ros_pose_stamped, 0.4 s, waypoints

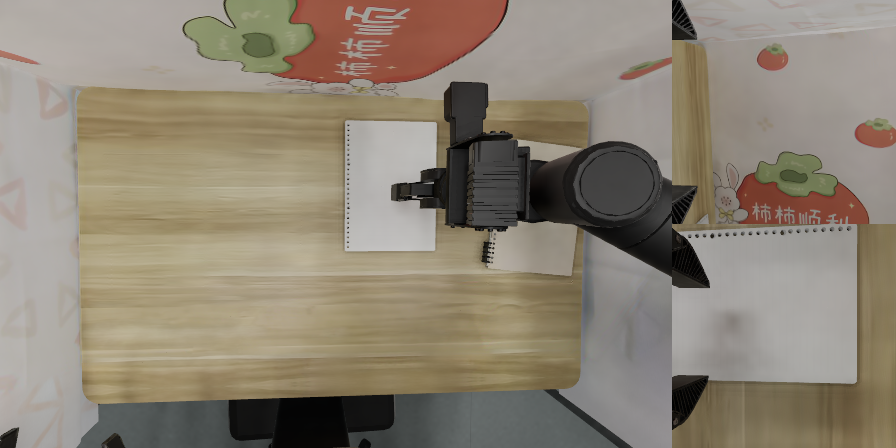R 335 -202 96, 0 -1 -100, -1 -100 1, 72. L 65 281 277, 99 -11 -13, -11 -99 0, 108. Camera 304 -6 699, -3 -7 -100, 0 -100 7
right_pose: {position: {x: 0.3348, y: -0.2023, z: 0.0958}, orientation: {x: 1.000, y: -0.007, z: 0.001, w: 0.003}}
right_gripper: {position: 0.0721}
left_pose: {position: {x: 0.0647, y: 0.2808, z: 0.2770}, orientation: {x: 0.751, y: -0.040, z: 0.658, w: 0.036}}
left_gripper: {position: 0.1080}

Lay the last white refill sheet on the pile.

right_pose: {position: {x: 0.3134, y: -0.1302, z: 0.1276}, orientation: {x: 1.000, y: -0.001, z: 0.003, w: 0.001}}
right_gripper: {position: 0.1080}
left_pose: {position: {x: 0.0649, y: 0.2806, z: 0.2771}, orientation: {x: 0.751, y: -0.040, z: 0.658, w: 0.037}}
